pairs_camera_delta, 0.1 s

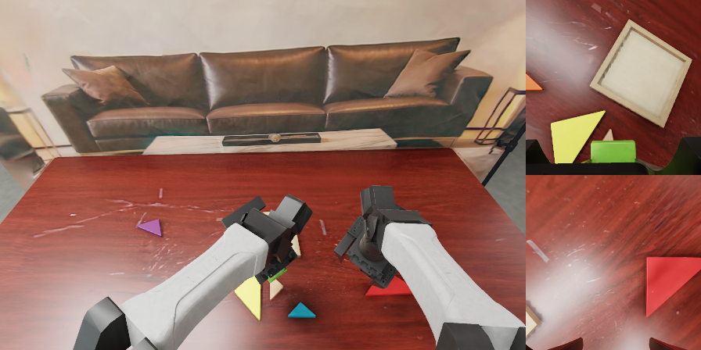R 218 224 663, 17 44 88, 74 53 -41, 73. L 22 214 656, -11 30 95, 82 -52 26, 44. Camera 702, -1 -73 -68

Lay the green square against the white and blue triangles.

R: position x=+31 y=-5 z=+0 rotation rx=+0.6 ry=+6.9 rz=+6.9 grip=+1 | L: position x=+30 y=+19 z=-11 rotation rx=-0.9 ry=-6.2 rz=-6.5 grip=-11
